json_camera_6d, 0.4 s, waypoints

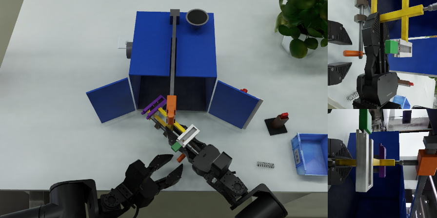R 21 62 837, -70 -60 39, 72 -62 31, 12. L 30 165 820, 62 -31 72, 70 63 -33, 35. Camera 871, -1 -46 -89
{"right": {"position": [0.021, 0.062, 0.837], "rotation": [-0.051, -0.494, -0.868, 0.715, -0.625, 0.314], "gripper": 0.012}, "left": {"position": [0.030, 0.165, 0.820], "rotation": [0.356, -0.711, -0.607, 0.701, 0.632, -0.329], "gripper": 0.035}}

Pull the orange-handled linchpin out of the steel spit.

{"right": {"position": [0.021, 0.062, 0.837], "rotation": [-0.051, -0.494, -0.868, 0.715, -0.625, 0.313], "gripper": 0.000}, "left": {"position": [0.036, 0.161, 0.829], "rotation": [0.359, -0.709, -0.607, 0.701, 0.634, -0.326], "gripper": 0.036}}
